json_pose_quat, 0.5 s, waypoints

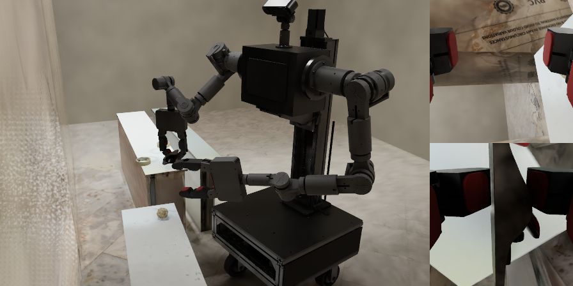R 236 -694 519, 0 0 -100, -61 80 0, 19. L 489 -150 664, 46 -86 -20, -12 17 -98, 106. Base. Camera 1194 1135 1357, -53 -77 -34, -82 57 0
{"right": {"position": [0.236, -0.694, 0.519], "rotation": [0.001, 0.320, -0.947, 0.001], "gripper": 0.019}, "left": {"position": [0.489, -0.150, 0.664], "rotation": [0.147, -0.198, 0.750, -0.614], "gripper": 0.106}, "base": [0.000, 0.000, 0.000]}

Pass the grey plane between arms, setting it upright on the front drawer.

{"right": {"position": [0.238, -0.697, 0.560], "rotation": [0.002, 0.318, -0.948, 0.003], "gripper": 0.010}}
